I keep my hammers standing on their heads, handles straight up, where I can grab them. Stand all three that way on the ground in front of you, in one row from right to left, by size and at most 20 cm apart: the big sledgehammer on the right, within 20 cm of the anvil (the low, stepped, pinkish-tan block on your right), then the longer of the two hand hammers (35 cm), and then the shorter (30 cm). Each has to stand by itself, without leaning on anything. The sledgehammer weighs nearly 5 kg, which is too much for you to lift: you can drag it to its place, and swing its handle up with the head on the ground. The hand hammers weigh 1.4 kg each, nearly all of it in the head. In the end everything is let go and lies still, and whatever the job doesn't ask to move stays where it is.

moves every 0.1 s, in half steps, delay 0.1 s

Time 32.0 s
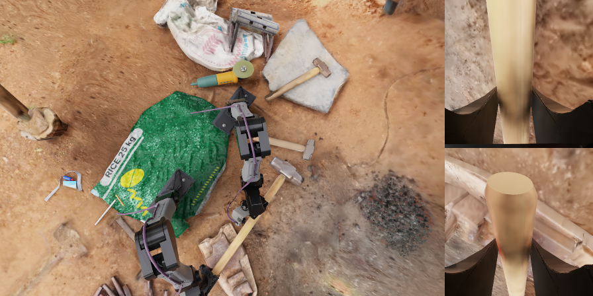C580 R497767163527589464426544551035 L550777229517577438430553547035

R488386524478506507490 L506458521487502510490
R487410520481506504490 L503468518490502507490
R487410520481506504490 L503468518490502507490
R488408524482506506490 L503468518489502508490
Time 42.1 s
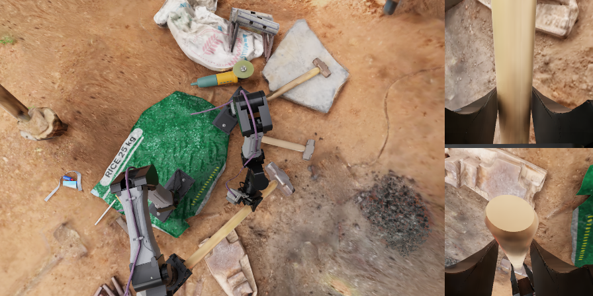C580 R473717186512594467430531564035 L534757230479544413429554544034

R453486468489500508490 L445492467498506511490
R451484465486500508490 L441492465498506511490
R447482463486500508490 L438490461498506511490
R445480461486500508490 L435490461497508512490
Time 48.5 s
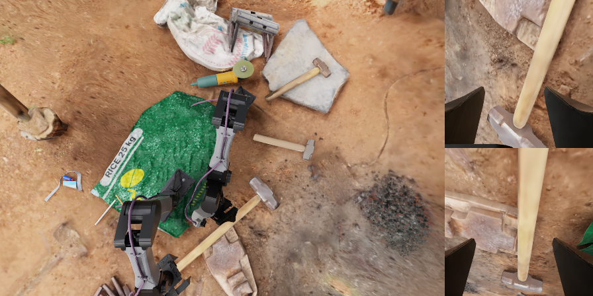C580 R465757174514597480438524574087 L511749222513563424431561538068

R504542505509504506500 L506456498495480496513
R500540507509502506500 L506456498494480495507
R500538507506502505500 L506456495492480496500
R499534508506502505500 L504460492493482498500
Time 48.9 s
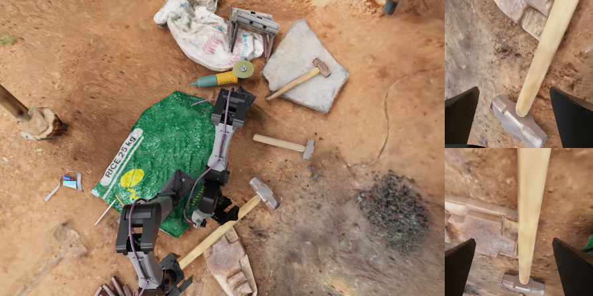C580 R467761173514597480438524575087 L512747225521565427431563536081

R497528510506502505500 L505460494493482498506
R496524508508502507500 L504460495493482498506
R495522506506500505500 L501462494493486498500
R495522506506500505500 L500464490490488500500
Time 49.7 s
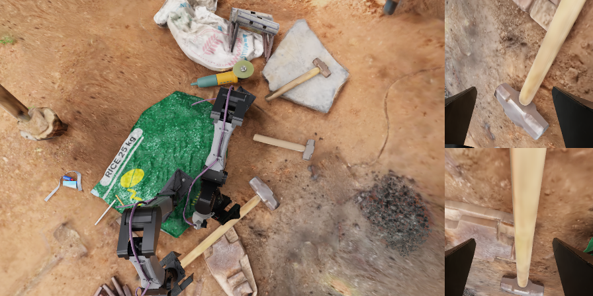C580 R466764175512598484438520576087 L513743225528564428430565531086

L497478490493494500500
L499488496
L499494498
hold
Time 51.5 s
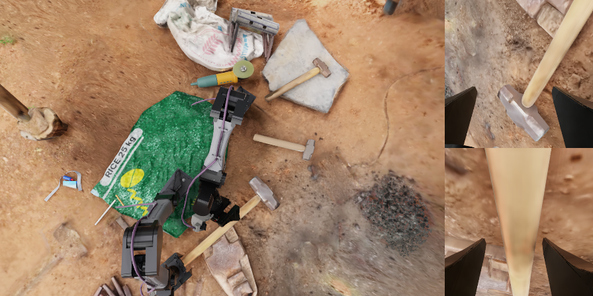C580 R464780171508598483438518577063 L513741224529562427430565528086

R491518502
R491510504
R491504504500498500460
R492504503500498500460
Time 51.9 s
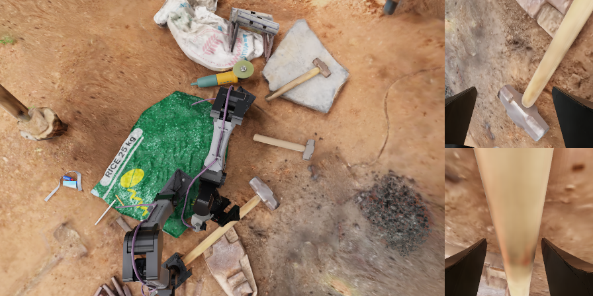C580 R464782171507598484438517576041 L513741224529562427430565528086

R492504503500498500460
R496502501500500500465
R496502501500500500465
R496502501500502500465
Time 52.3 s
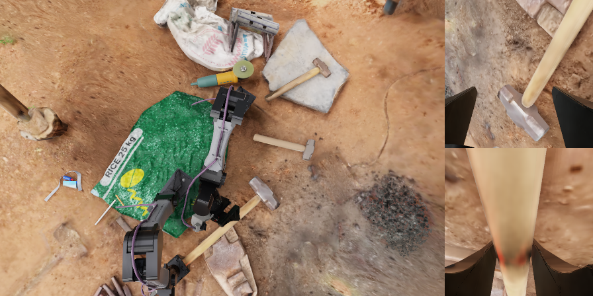C580 R464782172507598484437517576037 L513741224529562427430565528086

R497490502498502501490
R498478504496502505490
R501456504492502509490
R502434506490502513490
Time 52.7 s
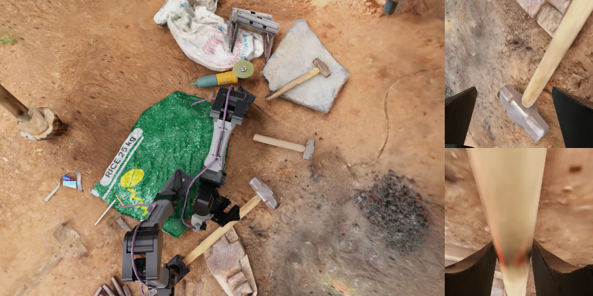C580 R463782172507598483437517576037 L513741224529562427430565528086

R507408500484502515490
R512392496480500517490
R511412494482500516490
R514412495481500514490
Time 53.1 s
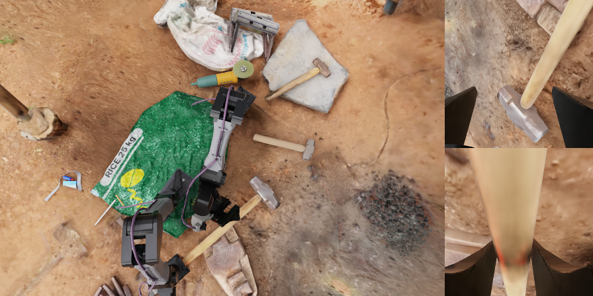C580 R464770174499598478437516576037 L513741224529562427430565528086

R518406497482500516490
R518412494481500514490
R522406493479498516490
R526402498479498516490
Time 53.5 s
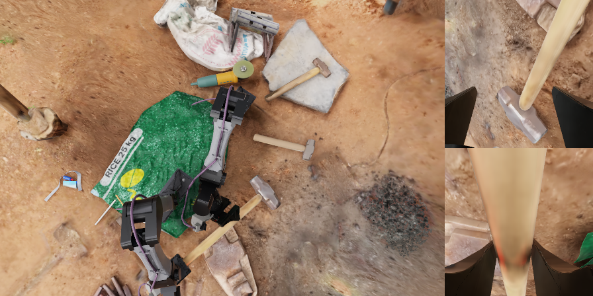C580 R465762176492596474436515576037 L513741224529562427430565528086

R525408494480498513490
R528404497480498513490
R531400501480496513490
R530408500478496511490
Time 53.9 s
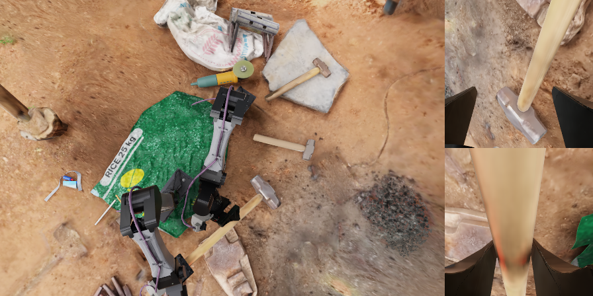C580 R467751178484594469435513575037 L513741224529562427430565528086

R532406503478496511490
R536400508478496511490
R532410506479496508490
R530418507480496507490 L501508492
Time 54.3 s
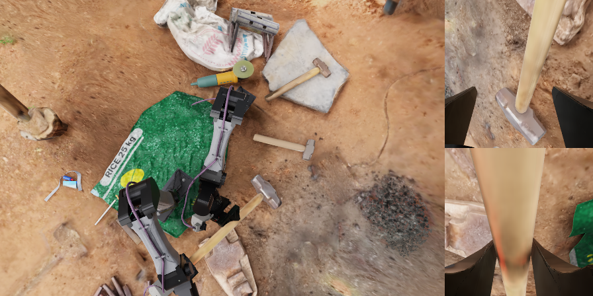C580 R471740180477590464434513574037 L513741224529562427430565528086

R532420509480496507490 L505516484
R530422507482496506490 L509530468501500502492
R526432508484496505490 L513550458504500499492
R520448503486496501490 L518564454506502498489
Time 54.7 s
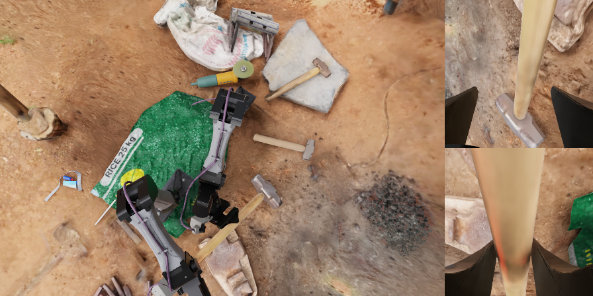C580 R474734181473588460433513573037 L511742220528561426429565527079

R516456501487496500490 L525564456508500497494
R513462500490496497490 L524550469506500498500
R512462499490496497490 L521542472504500499494
R512464499490496497490 L519536476503500498494
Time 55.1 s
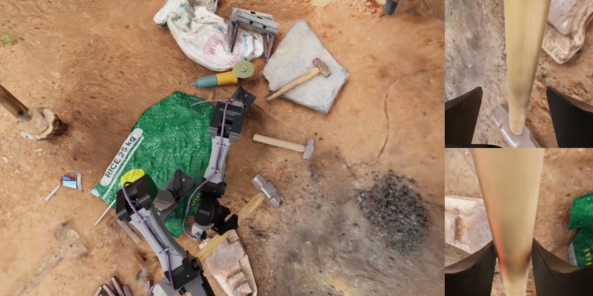C580 R474733181472587459433513573037 L513748214528562427430565528071

R512464499490496497490 L519536476
R510468497490496497490 L521538482506498498500
R508472497492496496490 L521536484506498498500
R506478495494496495490 L522534486
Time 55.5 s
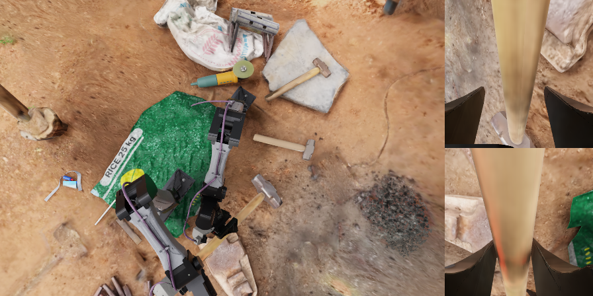C580 R475730182472586458432514572037 L513750210528562426430566529068

R502484496 L520534487
R499490496 L520536487
R498492494 L519534488
R498494494 L518530494
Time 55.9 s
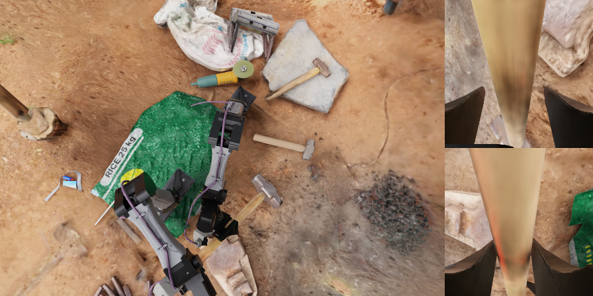C580 R476729183474586457432515571037 L514752208528562427430566529068

R498494494 L516526498
R496496495 L517524500504498499460
R496496495 L517522500503498500460
R496496495 L517522500504498499460
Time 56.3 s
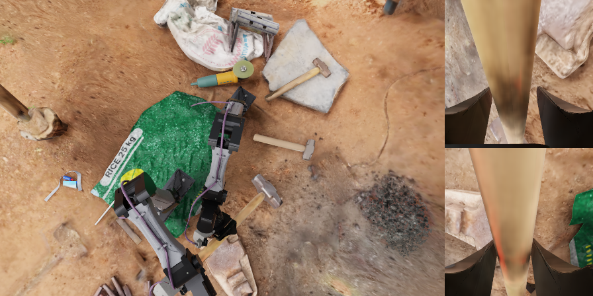C580 R476729182475587457431516571037 L514752208529561426430566528032

R498498497 L514526502504498499469
R498498497 L514524502504498499469
R498498497 L512526503504498499469
R498498497 L512524503
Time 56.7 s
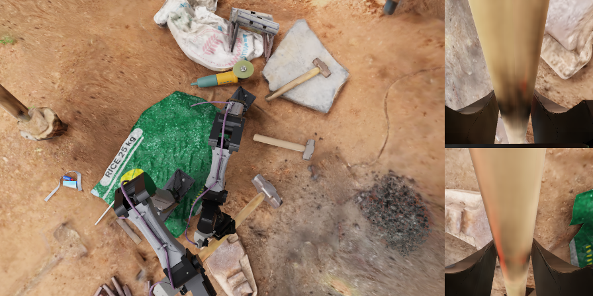C580 R476729182475587457431516571037 L514752207529561426430566528032

R498498497 L512524503
R496498498 L512524503
R496498498 L512524503
R496498498 L512524503
R496498498 L512524503
R496498498 L512524503
R496498498 L512524503
L512524503
L512524503
L512524503
L512524503
L512524503
R499498498498502501540 L510518503
R499498498498502501540 L505512504
R500502500500502500540 L502504503
R508536517513502498514 L506484505
R518534527519502496510 L512480503500492500490
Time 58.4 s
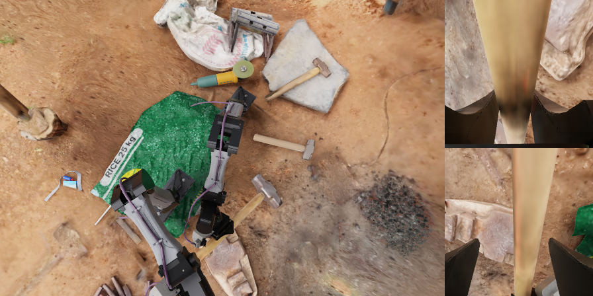C580 R474723179472581448430520569084 L512755207526564427432565532032

R521520534519502496500 L512480503498492501490
R525488546515502494500 L514480502496492501490
R533456547510504490500 L514480502496492501490
R534456532505506486500 L514480502496492501490
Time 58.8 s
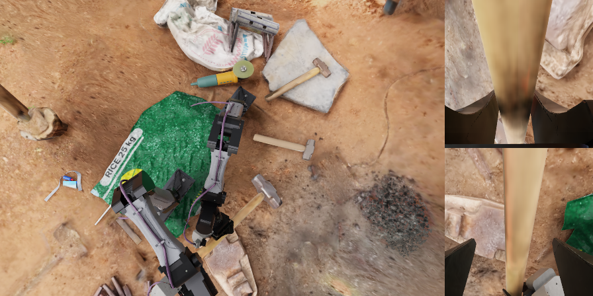C580 R475720185470583454429513569087 L512755207526564428432565533032

R505468534508510487500 L514480502496492501490
R475478546516514491500 L514480502496492501490
R469480551517512492500 L514480502496492501490
R459484546516514488500 L514480502496492501490
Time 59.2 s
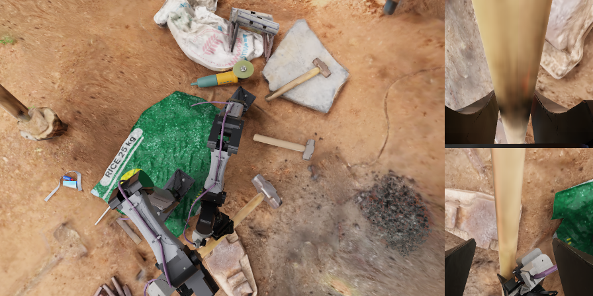C580 R470714191468585458432510572087 L512755207526564428431565533032

R450494543519514488500 L511482502496492501490
R441502547523512490500 L511482502496492501490
R437510533526506488500 L511482502496494501490
R434518519528502487500 L511484502494494499490
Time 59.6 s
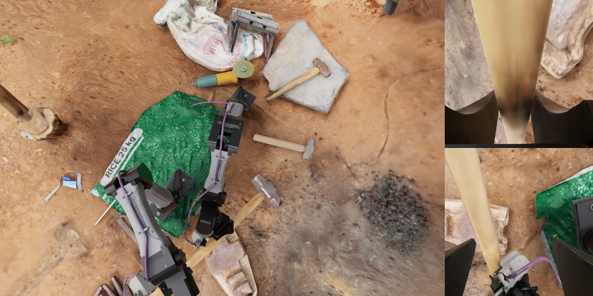C580 R459711194465587464439508579087 L513754208526565428431564533032

R437524513530498487500 L510486500496494498490
R449528496527492482500 L507490500
R454528482524488479500 L506492501
R458530471523486478500 L506492501
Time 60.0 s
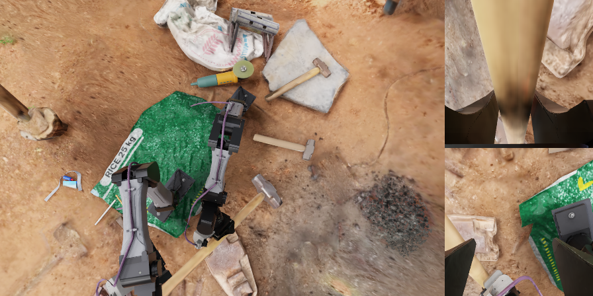C580 R444712193465590475445502583087 L513754208527564428430564532032

R459526463521486474500 L508488504497496500490
R461518455515486474500 L510482507494498502490
R461514452512488473500 L512480509492498503490
R460516450509488473500 L516470515490500507490
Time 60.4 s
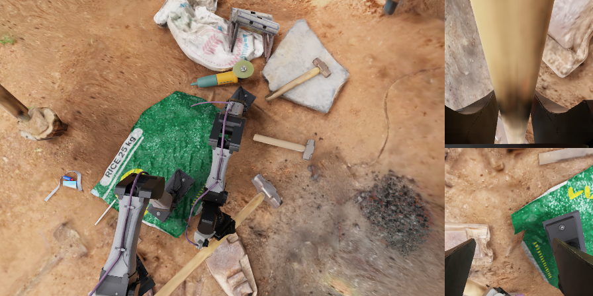C580 R432714187470594484444497583087 L515751208528563427428564528032

R459516449508490471500 L518466517490502510490
R475514456505492474500 L514474515493504510490
R488512464502492476500 L518466521489508516490
R497510470500494477500 L522462526486512518490
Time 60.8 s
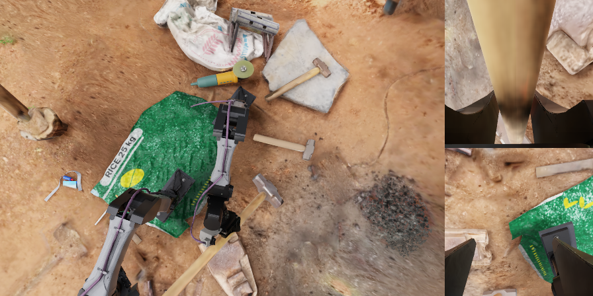C580 R423716181476596488443496582087 L520744211527558424423561519031

R504508475500496480500 L512472523489514516490
R512510483501498482500 L516472525490516517490
R520510490500498483500 L515474526489518518490
R522508493500498483500 L509478526490522517490
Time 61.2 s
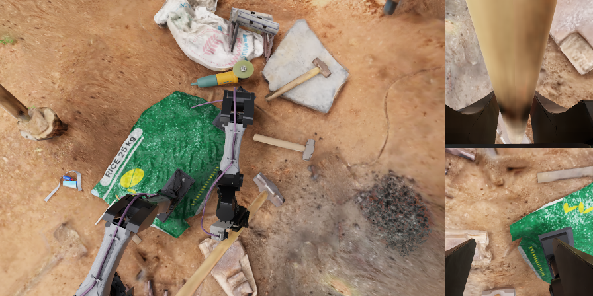C580 R421716178477597488441496581087 L528735217524552418416553509031

R522508493500500483500 L513478530489522518490
R521508494500500483500 L514478532486524518490
R518508494499500486500 L508484527488526517490
R515506496499500488500 L507486530488532517490
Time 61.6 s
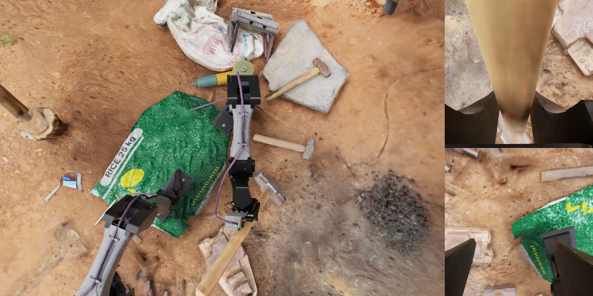C580 R422717177482598487441500581087 L538726225520545413409541500030

R510504497500500493500 L504486535488538517490
R507502500 L493492528490540513490
L492494529490546513490
L487496530485554514490
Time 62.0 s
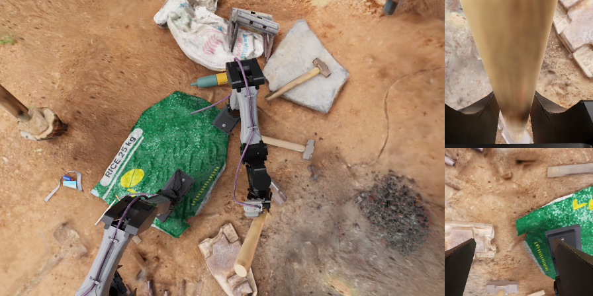C580 R423717177485598487441502580087 L546721232517539409405530495030

L476500521489554508490
L473502518489556508490
L475502516486560508490
L483500520483562510490
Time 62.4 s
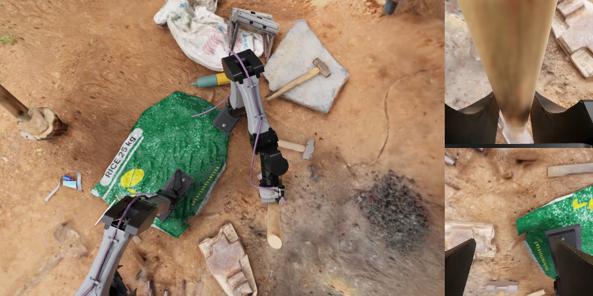C580 R423717177485598487441502580087 L554718239508532406402518498030

L486500521481562512490
L479502516482562509490
L476502511482562506490
L471502505482560506490
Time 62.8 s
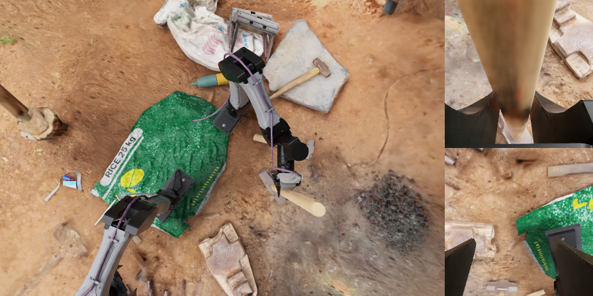C580 R423717177485598487441502580087 L565717247498524403400504503030

L466502498482558503490
L456502491484554499490
L452500486485552496490
L454500485486550495490
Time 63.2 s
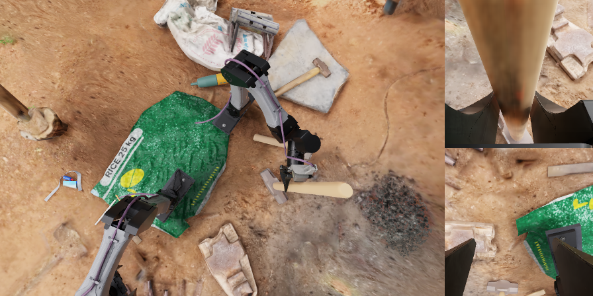C580 R423717177485598487441502581087 L568717249493519402400499507030

L458500487486548495490
L462500489486546495490
L460500487489542496490
L463500488489540496490
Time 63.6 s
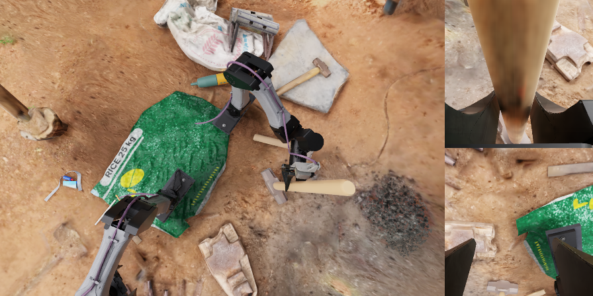C580 R423717177485598487441502581087 L570717250489515402401497511030

L466500488489540496490
L469500489489540498490
L462500486489540496490
L464500485491536494490
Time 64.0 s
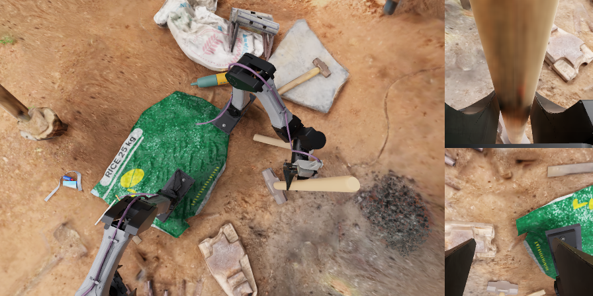C580 R423717177485598487441501581087 L570716251486513402401496514030

L464502485494534495490
L464502485494534495490
L465500484494532495490
L465500484494532495490
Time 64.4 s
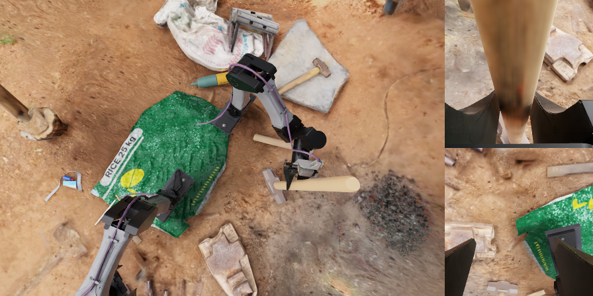C580 R423717177485598487441501581087 L570716251484512402401496515029

L465500487494530495490
L466502491496526495490
L469502496496522495490
L472500499496518495490
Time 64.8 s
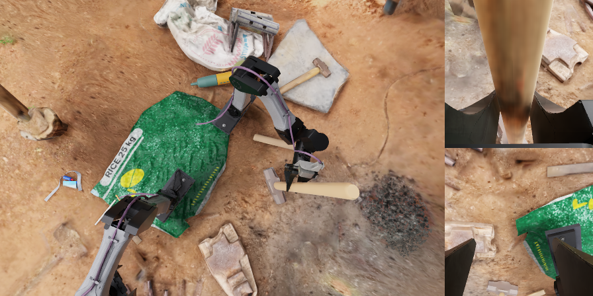C580 R423717177485598487441501581087 L569716249478511403402496522029

L476502498498514497490
L482502499499510498490
L484502499499508498490
L486502498500506500490
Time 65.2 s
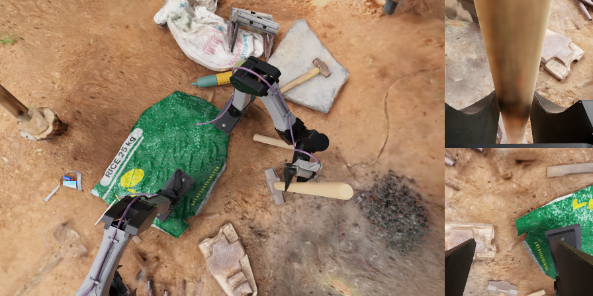C580 R423717177485598487441501581087 L568716249474510404403498526029

L489502498
L490502497
L492502499
L494502499
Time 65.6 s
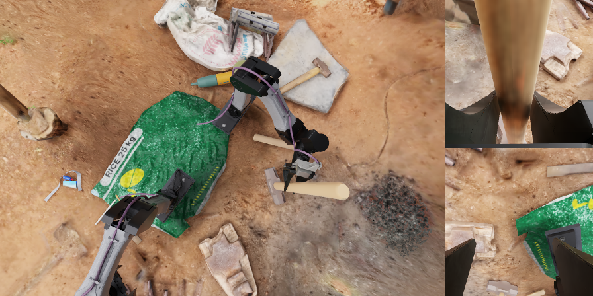C580 R423717177485598487441501581087 L567716249473510404404499527029

L496502501
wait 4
L502502483505500504490
L507502467511500504490
L518502441518500507490
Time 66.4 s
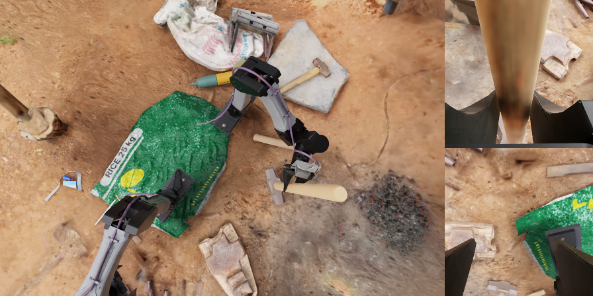C580 R423717177485598487441501581087 L567716247472512405404499528029

L525502424520498507490
L523502438515496506490
L523504430518494507490
L527506422522492509490
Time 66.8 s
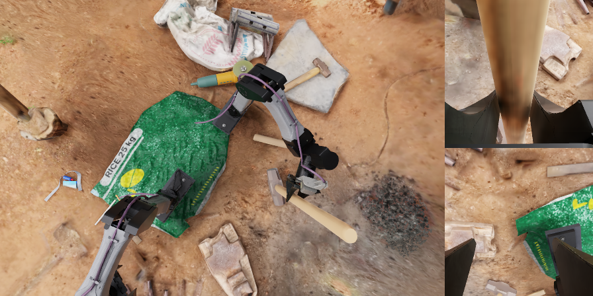C580 R423717177485598487441501581087 L569716238469520407405493531029

L527508429520492507490
L525508441515482506490
L524508449514472505490
L525508461511462504490
